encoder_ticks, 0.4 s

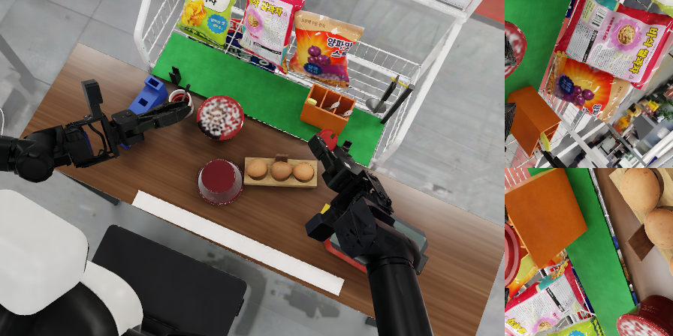R joints 51 -105 -27 -103 50 -12 -3, 530 -312 216, 63 47 -62, -7 83 56, 57. L joints -45 53 -89 -114 98 -26 13, 490 21 185, 75 -61 -26, -30 -65 70, 31. Camera 175 -279 1249, 22 9 -97, 39 -92 0
2624,853,1741,876,2617,1912,2013,57,1540,2654,1032,751,3162,1751,2193,31

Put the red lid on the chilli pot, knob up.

2692,859,1730,825,2575,2009,1936,46,1578,2641,1047,783,3235,1733,2050,32
